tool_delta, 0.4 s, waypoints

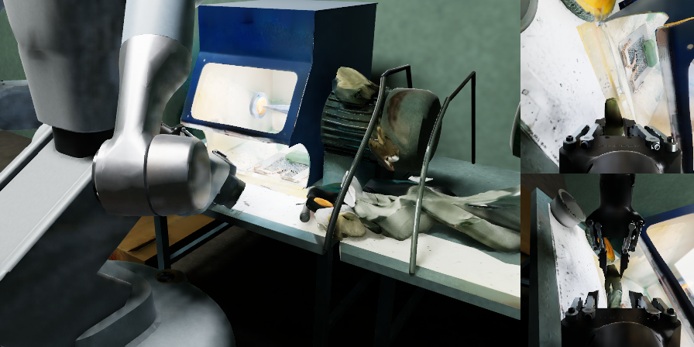R -120 442 1134, -9 28 96, 53 -80 28, 45. L -138 452 1203, 74 61 28, 56 -79 24, 26. Camera 516, 0 38 93, 100 0 0

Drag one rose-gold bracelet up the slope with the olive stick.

R477518454495485548501 L518507475474518545474
